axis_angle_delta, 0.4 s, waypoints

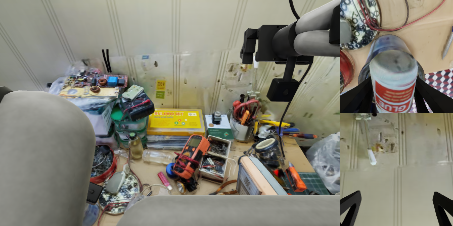R 448 -156 491, 79 -1 -62, 2 100 1, 89. L 218 347 152, -10 0 -99, -98 18 10, 49. Base. Camera 64 62 681, 70 1 -72, 0 -100 -1

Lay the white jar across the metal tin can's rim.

right gripper: 8.9
left position: 0.1 0.2 0.0; rotation: 0.53 -0.63 0.57 0.6; gripper: 6.8
base: 0.0 0.0 0.0
